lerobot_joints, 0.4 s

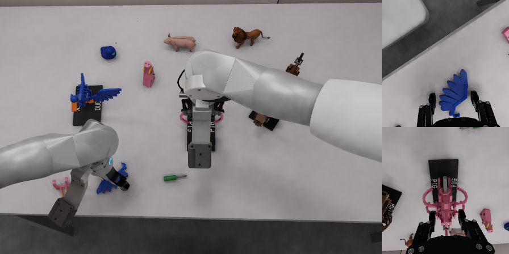R joints 110 12 -121 -79 -1 -24 58, 500 -33 152, 20 -1 -98, 4 100 0, 39. L joints -97 45 123 -98 42 -53 -43, 390 191 17, 4 3 -100, 52 85 4, 59. Camera 156 -5 848, 41 0 -91, -3 -100 -1
{"right_j1.pos": 109.7, "right_j2.pos": 12.0, "right_j3.pos": -121.4, "right_j4.pos": -79.4, "right_j5.pos": -0.7, "right_j6.pos": -24.3, "right_j7.pos": 57.6, "right_grip.pos": 53, "left_j1.pos": -97.0, "left_j2.pos": 44.6, "left_j3.pos": 123.4, "left_j4.pos": -98.0, "left_j5.pos": 41.8, "left_j6.pos": -53.4, "left_j7.pos": -42.9, "left_grip.pos": 82}

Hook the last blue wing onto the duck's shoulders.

{"right_j1.pos": 109.7, "right_j2.pos": 12.0, "right_j3.pos": -121.4, "right_j4.pos": -79.4, "right_j5.pos": -0.7, "right_j6.pos": -24.3, "right_j7.pos": 57.6, "right_grip.pos": 54, "left_j1.pos": -98.2, "left_j2.pos": 43.8, "left_j3.pos": 125.7, "left_j4.pos": -97.7, "left_j5.pos": 42.6, "left_j6.pos": -52.3, "left_j7.pos": -40.5, "left_grip.pos": 5}
